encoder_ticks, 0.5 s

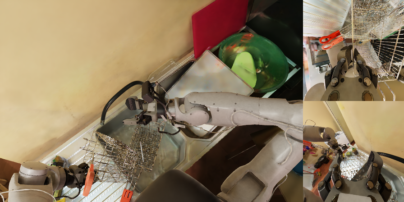R joints 88 -43 -77 -125 52 -20 -11, 446 -96 565, 61 79 -9, 71 -59 -38, 83. L joints -64 -79 84 -92 -121 17 -70, 381 122 390, -24 -56 -80, 55 -75 36, 3. Camera 169 12 1305, 31 -25 -91, -63 -78 0
3049,1559,1175,623,2643,1824,1922,83,1318,1147,2999,998,671,2236,1255,3

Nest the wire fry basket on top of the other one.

3093,1590,1102,620,2752,1912,2053,84,1293,1240,2962,961,826,2045,1251,0
